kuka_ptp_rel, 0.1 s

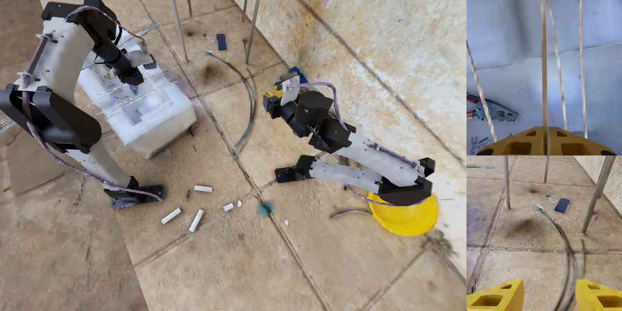R joints 49 44 40 -12 33 1, 253 -197 294, 94 26 -24, 30 -95 13, 32. L joints -9 114 116 -78 5 59, 421 275 207, 23 -13 -97, -91 -39 -16, 1. Camera -82 24 702, 29 -13 -95, -15 -98 9

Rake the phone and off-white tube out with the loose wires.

R: PTP_REL {A1 -0.06, A2 0.84, A3 0.26, A4 -0.25, A5 -1.22, A6 -2.17}
R: GRIP(32.2)
L: PTP_REL {A1 -1.76, A2 -0.49, A3 -0.94, A4 0.72, A5 0.17, A6 1.20}
L: GRIP(0.0)
